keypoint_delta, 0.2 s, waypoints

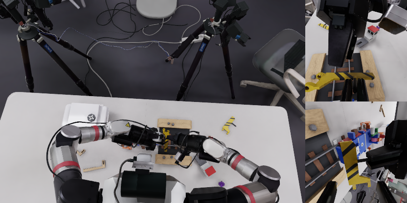R 97 1199 258, -75 61 27, -58 -79 19, 60. L 35 1202 243, 84 53 -14, -16 0 -99, 5. Camera 1358, -1 93 37, 100 1 0

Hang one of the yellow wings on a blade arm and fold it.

R537479487523515496507518501 L499508508519479568504482557
